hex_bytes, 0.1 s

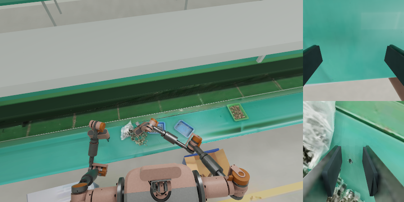R -152 1363 637, -37 82 45, 77 0 63, 25. L -422 1299 493, 0 100 -2, 100 0 8, 78. Camera 1386, -2 83 56, 100 2 0

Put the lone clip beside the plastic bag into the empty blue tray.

802803811800800800B0C800800800800800800000
